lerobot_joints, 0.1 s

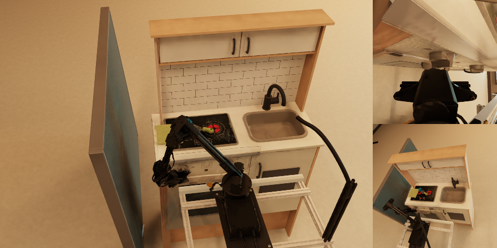R joints 72 41 33 129 -59 -80, 161 154 -17, 50 -61 -62, 7 -68 73, 0. Camera -755 241 1094, 74 -7 -67, -10 -99 0
{"j1.pos": 72.0, "j2.pos": 41.4, "j3.pos": 33.5, "j4.pos": 129.2, "j5.pos": -59.4, "j6.pos": -79.7, "grip.pos": 0}

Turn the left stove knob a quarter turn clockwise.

{"j1.pos": 71.0, "j2.pos": 40.3, "j3.pos": 32.8, "j4.pos": 128.5, "j5.pos": -61.3, "j6.pos": -79.9, "grip.pos": 0}
